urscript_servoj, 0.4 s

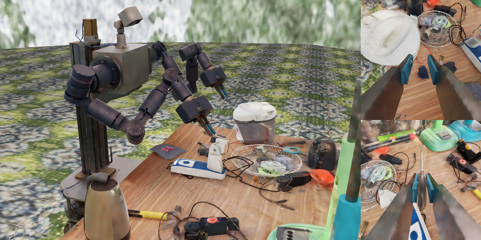R joints 154 -94 42 89 3 -114 -117, 570 -311 253, 68 -24 -69, -35 -94 -3, 13. L joints -129 -108 134 -117 3 122 -28, 506 185 266, 59 -20 -78, -33 -94 0, 26. Camera 950 -1740 846, -32 88 -34, 94 34 0
servoj([2.6803, -1.6348, 0.7259, 1.5501, 0.0474, -1.9940, -2.0446]) # right
rq_move(218) # right
servoj([-2.2550, -1.8809, 2.3402, -2.0349, 0.0609, 2.1339, -0.4856]) # left
rq_move(183) # left

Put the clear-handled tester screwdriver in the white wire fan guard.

servoj([2.7069, -1.6731, 0.7536, 1.5186, 0.0282, -2.0103, -2.0753]) # right
rq_move(255) # right
rq_move(188) # left
